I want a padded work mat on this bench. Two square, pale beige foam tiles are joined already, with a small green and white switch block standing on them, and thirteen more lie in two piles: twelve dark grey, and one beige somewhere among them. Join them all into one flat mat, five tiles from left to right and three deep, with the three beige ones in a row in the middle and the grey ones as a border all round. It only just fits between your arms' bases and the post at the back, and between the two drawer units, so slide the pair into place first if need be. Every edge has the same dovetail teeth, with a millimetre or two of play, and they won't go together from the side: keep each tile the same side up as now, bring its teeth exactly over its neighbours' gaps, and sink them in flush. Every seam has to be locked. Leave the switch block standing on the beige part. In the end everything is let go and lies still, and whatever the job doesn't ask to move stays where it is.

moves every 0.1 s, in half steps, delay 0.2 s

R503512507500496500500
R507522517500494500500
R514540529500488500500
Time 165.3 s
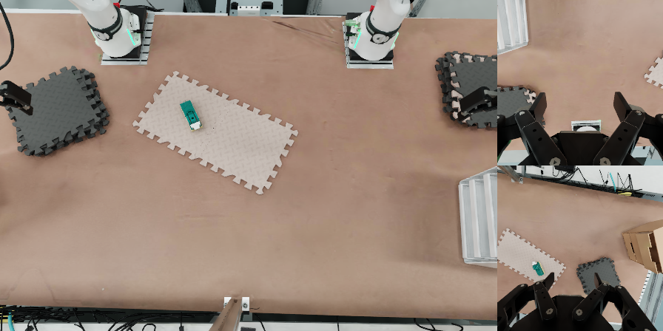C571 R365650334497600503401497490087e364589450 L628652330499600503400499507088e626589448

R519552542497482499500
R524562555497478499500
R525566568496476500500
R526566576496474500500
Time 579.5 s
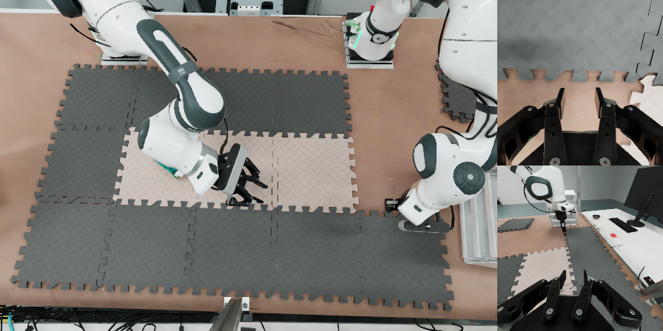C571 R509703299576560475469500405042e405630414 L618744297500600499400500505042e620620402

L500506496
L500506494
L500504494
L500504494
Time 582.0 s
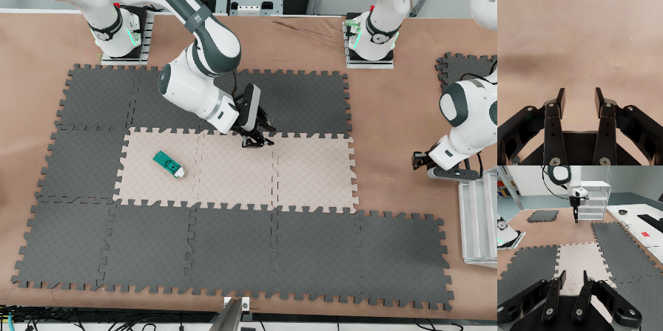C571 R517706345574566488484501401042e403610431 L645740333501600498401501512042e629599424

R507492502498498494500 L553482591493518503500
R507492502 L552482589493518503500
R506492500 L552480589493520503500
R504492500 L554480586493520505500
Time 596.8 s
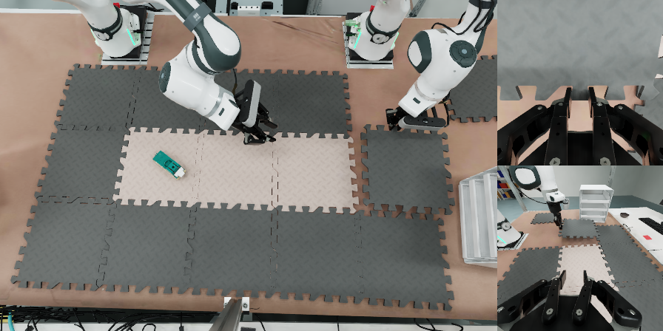C571 R519704346576564489485500401042e402609432 L626739368497600494400497508025e624588451

L495514493510498498490
L501516497507498497490
L505518502507498495490
L507518506504498494490
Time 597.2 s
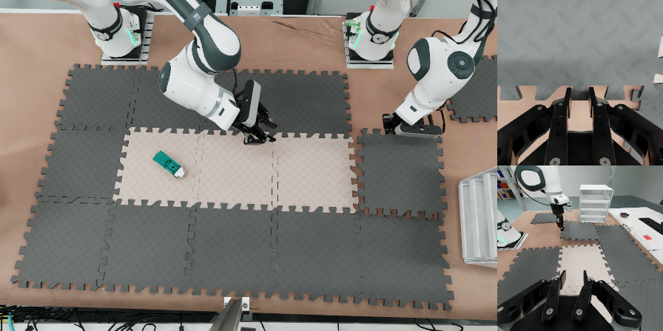C571 R519704346576564489485500401042e402609432 L624741365495600498400496507025e626590445

L508514503504498494490
L507508502
L508502499
L507500497
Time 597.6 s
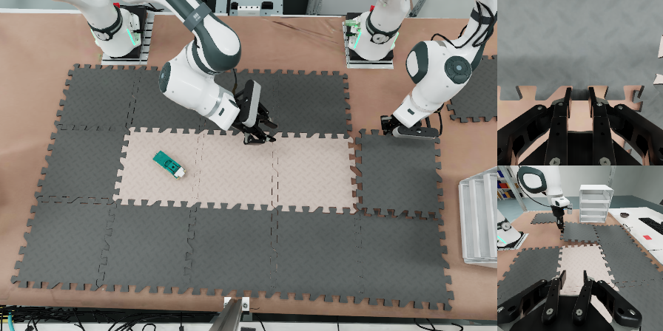C571 R519704346576564489485500401042e402609432 L623744366496600500400496507025e627590443

L510498498
L508500499
L509500501
L507500502
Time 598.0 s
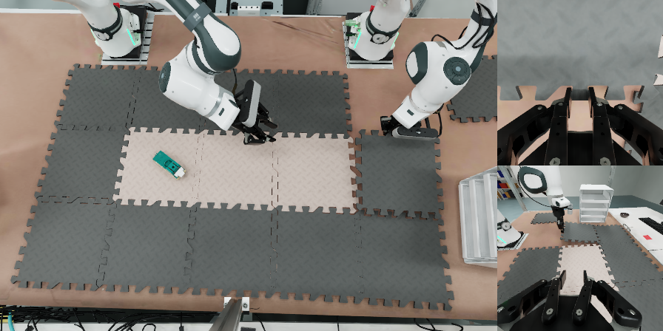C571 R519704346576564489485500401042e402609432 L623744366496600500400496507025e627590442

L504500500
hold
hold
hold
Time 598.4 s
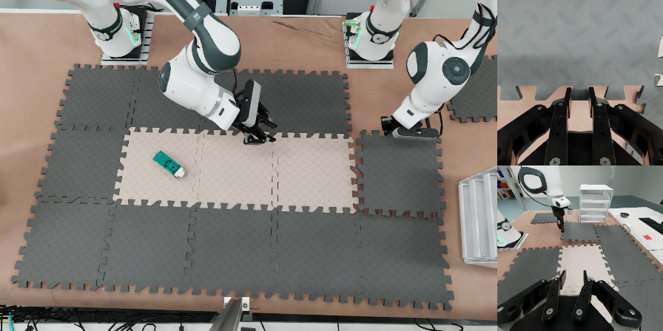C571 R519704346576564489485500401042e402609432 L624744366498600500400498506025e627590442

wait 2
L497500499
L495500498
L495502498
L495504498
L496506500
L496506500
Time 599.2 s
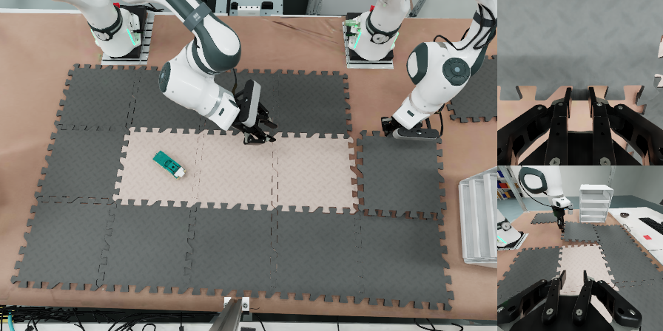C571 R519704346576564489485500401042e402609432 L624744365498600500400498506025e627591442

L496508501
L496510501499502503490
L496510501
L496512501
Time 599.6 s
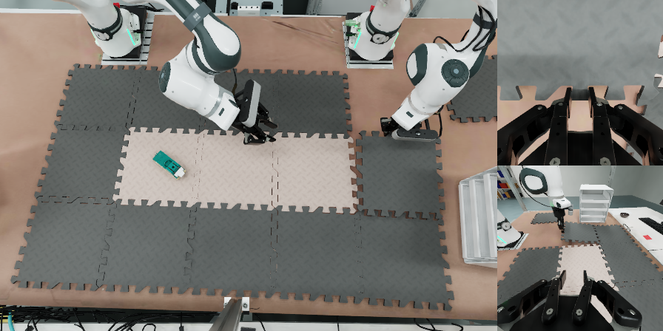C571 R519704346576564489485500401042e402609432 L624745365498600501400498506025e628591441

L494512502
L495514504
L495516504
L495516504498504501490
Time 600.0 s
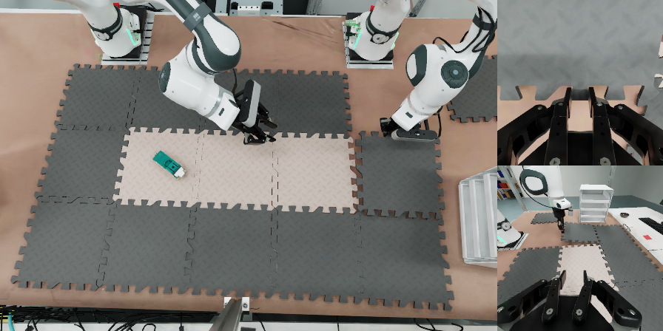C571 R519704346576564489485500401042e402609432 L624746366497600501400497506025e628591440

L496516506498506501490
L494516507496506501490
L493514505496504501490
L494514507496506501490
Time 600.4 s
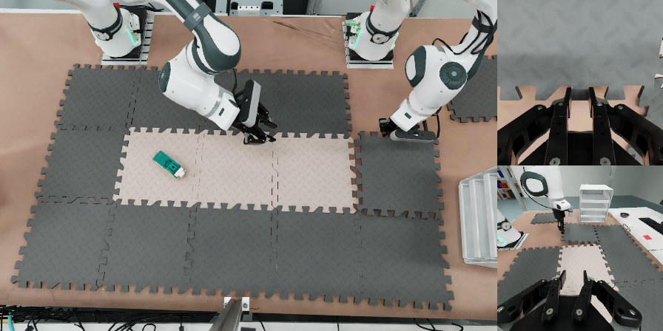C571 R519704346576564489485500401042e402609432 L624748366497600501400497507025e629592439

L495514509496506501490
L495514509498506501490
L496514510498506501490
L496514510498506501490
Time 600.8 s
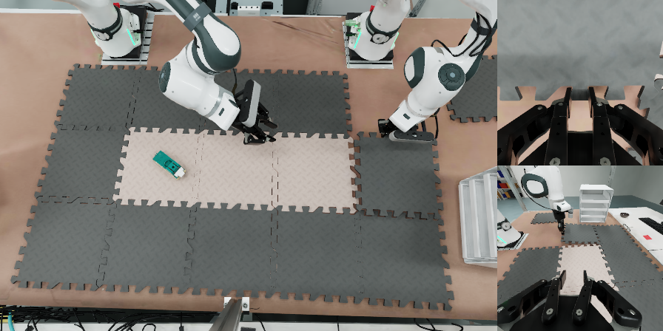C571 R519704346576564489485500401042e402609432 L623749366497600501400497507025e629592437

L498512505496504501490
L499510503
L501510502
L501510502496502501490
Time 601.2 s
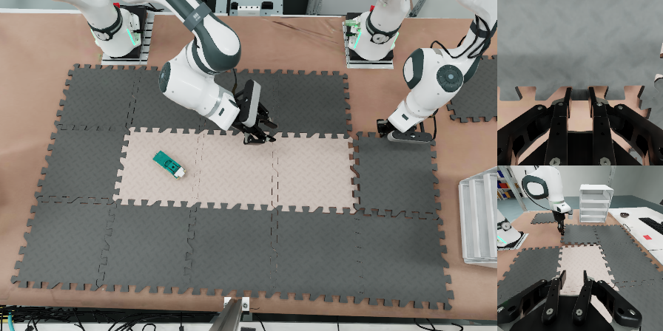C571 R519704346576564489485500401042e402609432 L623751367496600502400496508025e630593436

L500510500
L502510499
L502510499498500501490
L501510497
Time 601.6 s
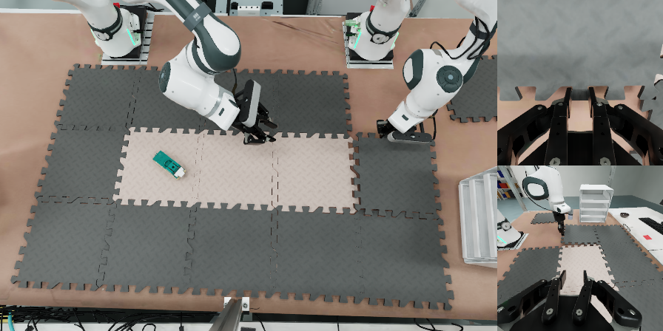C571 R519704346576564489485500401042e402609432 L623751366496600501400496508025e630593435

L500510496498498501490
L500510494
L500512494496496501490
L500512494
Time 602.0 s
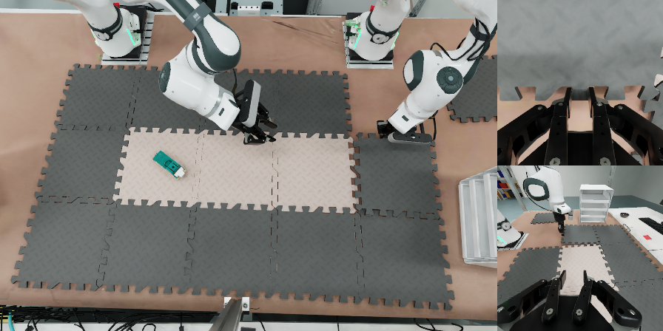C571 R519704346576564489485500401042e402609432 L624752366496600502400496507025e631594434

L499510496498498501490
L497508499
L496506501500500500490
L495504504
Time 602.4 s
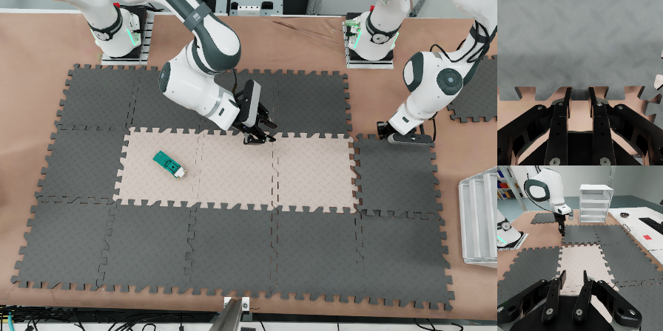C571 R519704346576564489485500401042e402609432 L624754366495600502400495507025e631594433

L495504504
L494502502
L496502501
L496502501
L496502501
L496502501
L496502501
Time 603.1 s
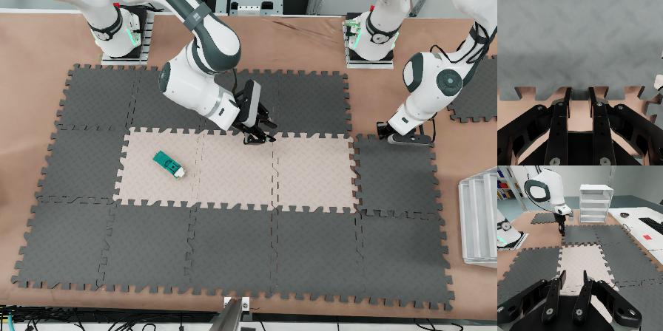C571 R519704346576564489485500401042e402609432 L624754366495600502400495507025e631595432

hold
hold
hold
hold
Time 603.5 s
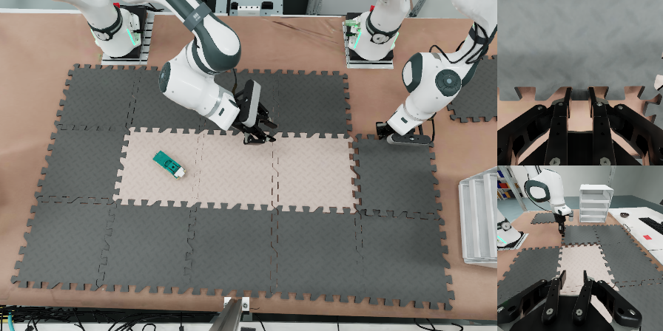C571 R519704346576564489485500401042e402609432 L623754366495600502400495507025e631595432

hold
hold
hold
L498500507
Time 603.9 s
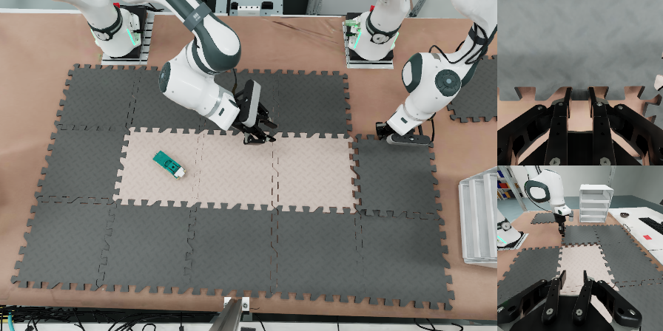C571 R519704346576564489485500401042e402609432 L623755366495600502400495507025e631595432

L496502512501500497490
L494502517
L491502521500498496490
L489502522
L490502523500496496490
L494502517
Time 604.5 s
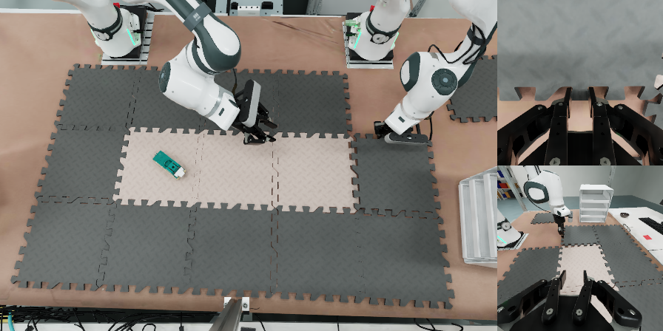C571 R519704346576564489485500401042e402609432 L622755368496600502400496506025e630595431

L499502513
L504500509
L505498507
L505498507501500497514
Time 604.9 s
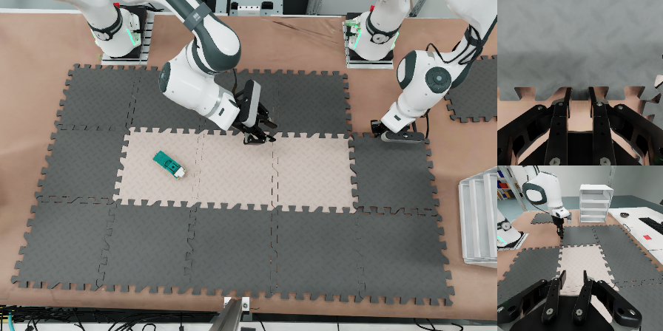C571 R519704346576564489485500401042e402609432 L621756369497600502400497505025e630595431

L504498505501500497510
L502498506501500497510
L502498506501498497505
L501496504
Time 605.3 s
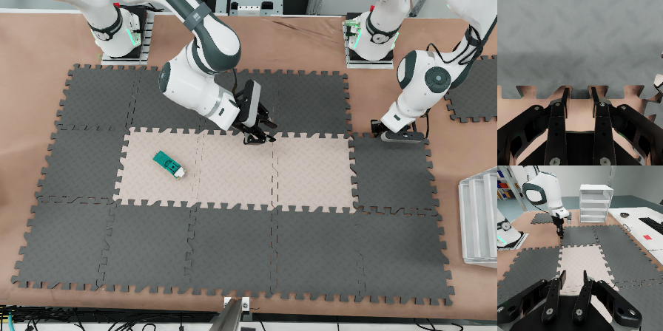C571 R519704346576564489485500401042e402609432 L621756370498600502400498505034e629595431

L501496502
L503494501
L503494501
L503494501
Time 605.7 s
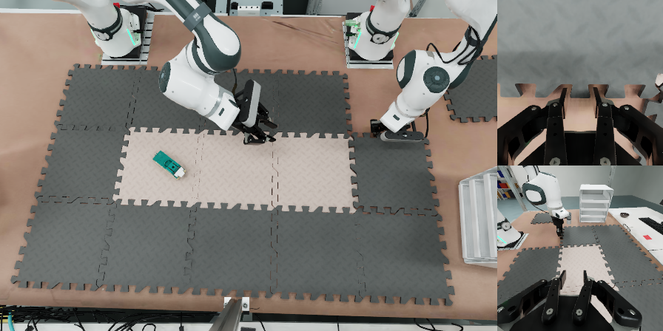C571 R519704346576564489485500401042e402609432 L621757370499600502400499505036e629595431

L503494501
L503494501
L503494501
L501504504
L501514508
L501516508
L498514507
L496512500
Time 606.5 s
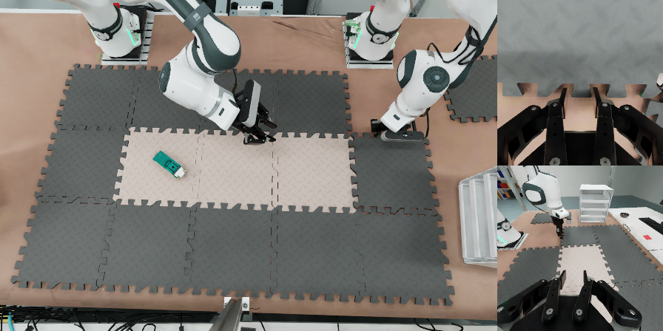C571 R519704346576564489485500401042e402609432 L622757370500600502400499505036e629595431

L495512493
L495510487
L496510484
L495510481
L496510478
L495512476
L494512474
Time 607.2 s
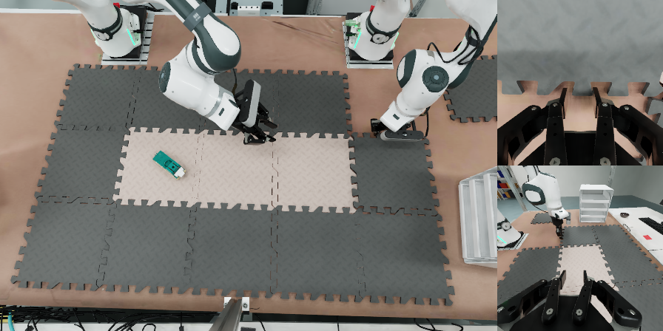C571 R519704346576564489485500401042e402609432 L622757371500600502400500505036e629595431

L494514474
L494516474
L493516477
L493518477
